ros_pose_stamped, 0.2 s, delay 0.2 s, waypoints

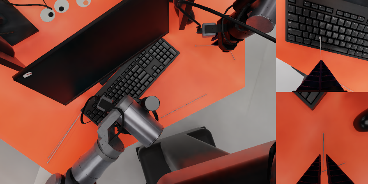R 383 -216 58, 7 23 -97, 96 -27 0, 15. L 216 170 69, 11 11 -99, 72 -70 1, 1. Camera 203 138 866, 10 -3 -99, -30 -95 0
right_pose: {position: {x: 0.3828, y: -0.2162, z: 0.0577}, orientation: {x: -0.791, y: -0.600, z: -0.097, w: 0.073}}
right_gripper: {position: 0.0147}
left_pose: {position: {x: 0.2162, y: 0.1703, z: 0.0687}, orientation: {x: -0.918, y: -0.389, z: -0.074, w: 0.028}}
left_gripper: {position: 0.0007}

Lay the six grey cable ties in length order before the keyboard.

right_pose: {position: {x: 0.3850, y: -0.2208, z: 0.0570}, orientation: {x: -0.792, y: -0.598, z: -0.098, w: 0.074}}
right_gripper: {position: 0.0152}
left_pose: {position: {x: 0.2303, y: 0.1203, z: 0.0684}, orientation: {x: -0.854, y: -0.514, z: -0.073, w: 0.041}}
left_gripper: {position: 0.0000}
